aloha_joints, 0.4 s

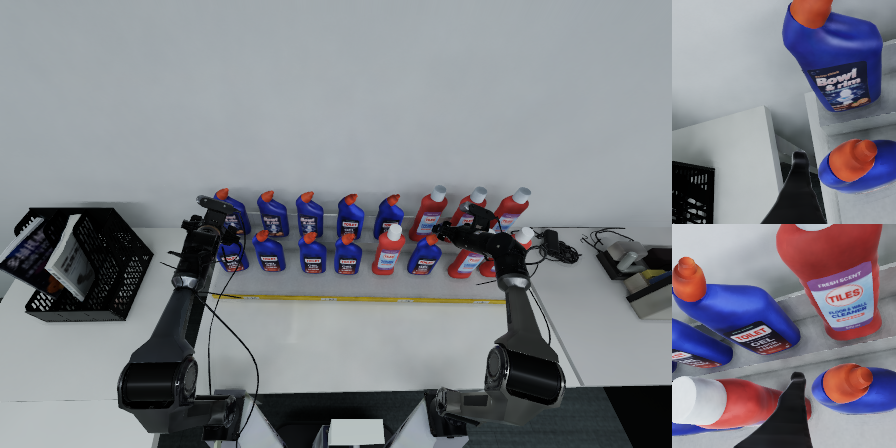R joints -15 85 -76 32 46 -15, 418 -324 282, 71 20 -68, -11 -92 -38, 67. L joints 1 86 -77 21 38 4, 427 345 292, 73 26 -63, -5 -90 -43, 65. Camera -71 30 947, 62 -4 -79, -2 -100 3
[0.013, 1.495, -1.341, 0.361, 0.667, 0.076, 0.65, -0.254, 1.492, -1.318, 0.553, 0.801, -0.266, 0.66]

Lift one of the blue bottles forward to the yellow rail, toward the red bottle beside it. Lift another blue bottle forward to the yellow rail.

[0.005, 1.540, -1.325, 0.356, 0.709, 0.058, 0.65, -0.255, 1.515, -1.280, 0.568, 0.815, -0.257, 0.66]
